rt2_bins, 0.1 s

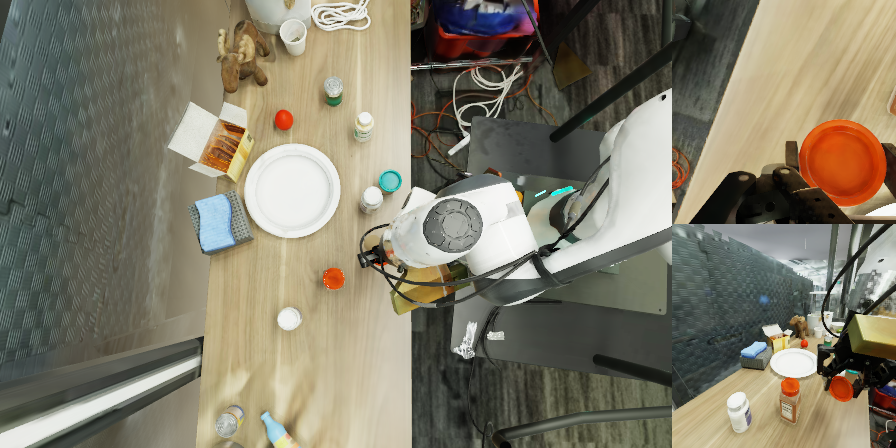R 404 155 101, 14 3 -99, 84 52 14, 50. Camera 473 254 932, 4 -17 -99, -98 -18 -1

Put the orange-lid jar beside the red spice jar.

0 132 127 128 139 135 122 223
